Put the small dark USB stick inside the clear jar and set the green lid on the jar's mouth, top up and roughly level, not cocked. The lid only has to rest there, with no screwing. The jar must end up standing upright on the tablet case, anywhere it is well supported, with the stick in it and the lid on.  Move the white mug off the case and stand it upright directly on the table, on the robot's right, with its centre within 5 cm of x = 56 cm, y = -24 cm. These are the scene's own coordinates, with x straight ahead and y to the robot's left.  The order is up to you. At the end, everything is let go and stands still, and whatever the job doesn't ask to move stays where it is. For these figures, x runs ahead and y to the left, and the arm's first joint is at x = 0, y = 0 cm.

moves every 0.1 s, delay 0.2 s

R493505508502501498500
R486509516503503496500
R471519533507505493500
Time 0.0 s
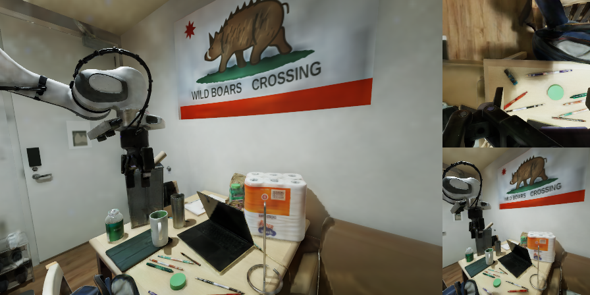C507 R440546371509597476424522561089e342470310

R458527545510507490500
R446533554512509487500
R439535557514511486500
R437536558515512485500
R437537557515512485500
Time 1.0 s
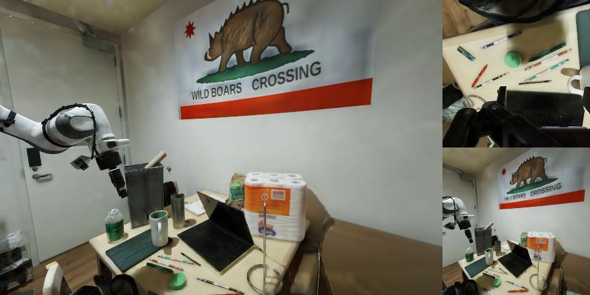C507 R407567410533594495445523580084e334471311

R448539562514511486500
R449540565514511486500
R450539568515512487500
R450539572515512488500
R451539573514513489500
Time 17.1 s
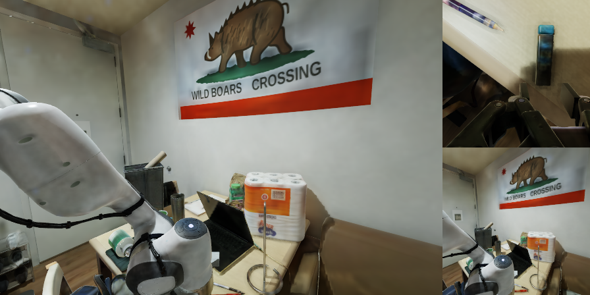C507 R482642357500598518600500499042e404498313

R500496499
R498496499
R497497499
R497497499
R497497499
R497497499
R497497499
R496498499
R496499499
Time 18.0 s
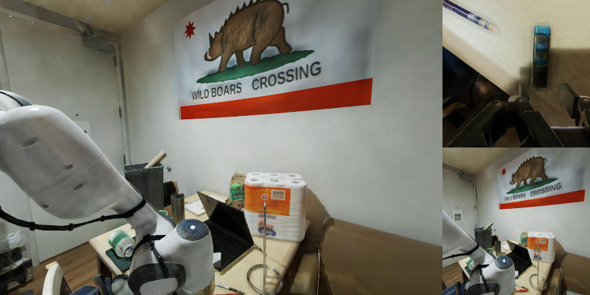C507 R483643357501598518600499499042e405499313

R496499499
R497500499
R498500500
hold
hold
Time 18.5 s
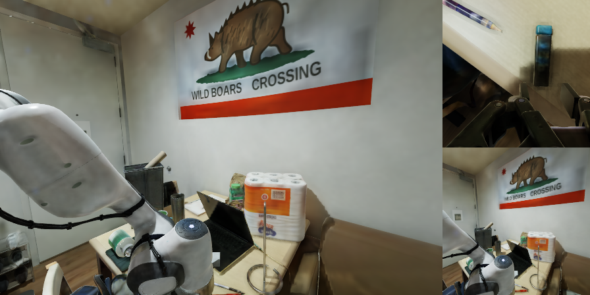C507 R483643357501598518600499499042e405498314

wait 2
R500506501
R500511502500502501500
R501516503500503501500
R502520505500504500500
R503518505
R506514505
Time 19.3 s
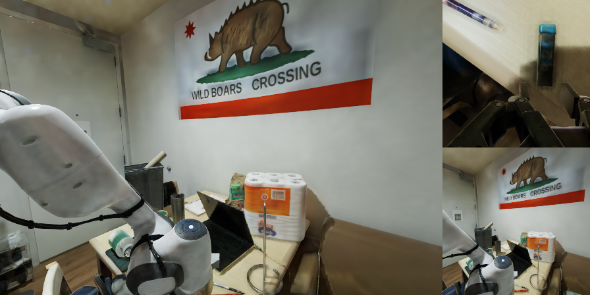C507 R481644357500599517600501497042e405499314

R508511504
R509508503
R509508503
R509507503
R508507503501500499460
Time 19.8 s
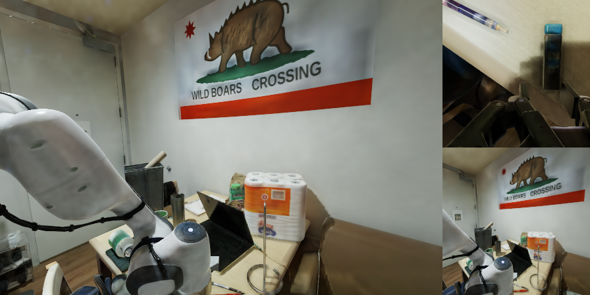C507 R480646357499599516600501495042e406500315

R506506503501500499460
R504504502501500500462
R502502501501500500473
R501500500500499500482
R500500500500499500483
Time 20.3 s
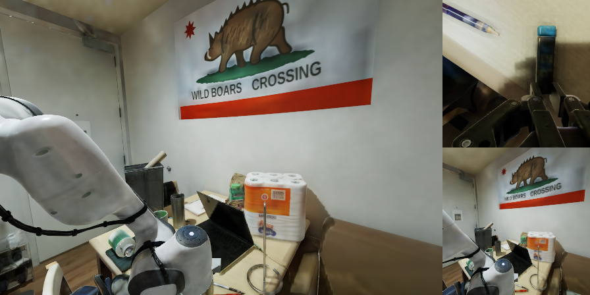C507 R482648358501599517600500495018e407501315

R499500500500499500483
hold
hold
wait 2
R497489501
R496478501
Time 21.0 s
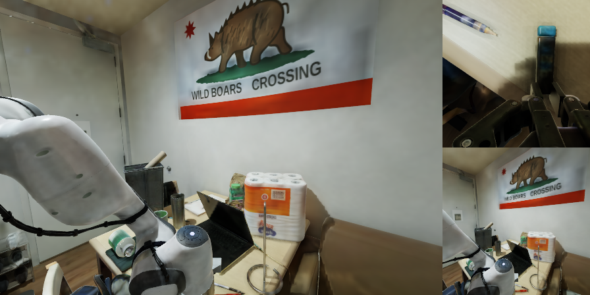C507 R483648358501598517600500495017e407502315

R486469510500496501490
R474460518500491501490
R453459532500484501490
R436462541499479502490
R424466545499475502490
